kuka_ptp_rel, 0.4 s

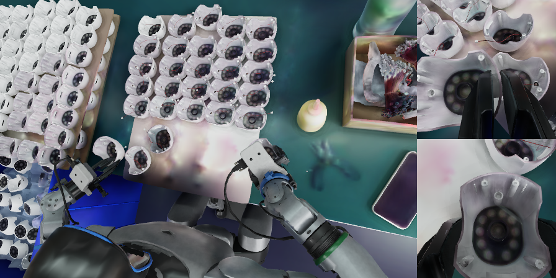R joints -21 -74 35 -43 72 41 -20, 234 -130 38, 56 34 -76, 65 -74 15, 61. L joints 50 39 48 -34 -28 6 -56, 159 245 91, 74 -46 -50, -63 -74 -24, 8. Camera 168 -186 709, 12 29 -95, 17 -95 -27

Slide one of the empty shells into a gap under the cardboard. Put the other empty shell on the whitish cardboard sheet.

R: PTP_REL {A1 -3.56, A2 13.20, A3 -0.51, A4 0.04, A5 11.03, A6 7.02, A7 -19.91}
R: GRIP(20.3)
L: PTP_REL {A1 2.98, A2 -2.02, A3 2.85, A4 -1.64, A5 -1.01, A6 5.24, A7 3.71}
L: GRIP(0.0)
